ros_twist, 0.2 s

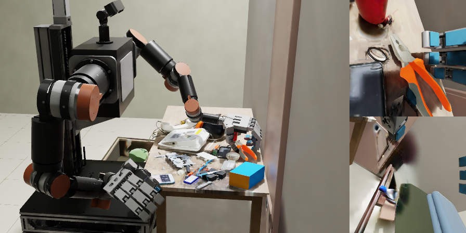R 278 -479 112, 75 1 -66, -2 100 -1, 141, tips -101 -35 149, -163 -200 128, -135 -219 124, -106 -237 123. L 617 144 29, 8 16 -98, 95 29 12, 28, tips -102 62 138, -106 126 140, -64 116 124, -31 118 106. Camera 477 -1714 864, -10 93 -34, 99 10 0

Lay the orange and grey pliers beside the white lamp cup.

right_twist: {linear: {x: 0.000, y: 0.000, z: 0.000}, angular: {x: 0.00, y: 0.00, z: 0.00}}
right_gripper: {position: 0.141}
right_thumb: {thumb_x: 0.000, thumb_y: 0.000, thumb_z: 0.000}
right_index: {index_x: 0.000, index_y: 0.000, index_z: 0.000}
right_middle: {middle_x: 0.000, middle_y: 0.000, middle_z: 0.000}
right_ring: {ring_x: 0.000, ring_y: 0.000, ring_z: 0.000}
left_twist: {linear: {x: 0.000, y: 0.000, z: -0.008}, angular: {x: 0.00, y: 0.00, z: 0.00}}
left_gripper: {position: 0.026}
left_thumb: {thumb_x: 0.000, thumb_y: 0.000, thumb_z: 0.000}
left_index: {index_x: 0.000, index_y: 0.000, index_z: 0.000}
left_middle: {middle_x: 0.000, middle_y: 0.000, middle_z: 0.000}
left_ring: {ring_x: 0.000, ring_y: 0.000, ring_z: 0.000}
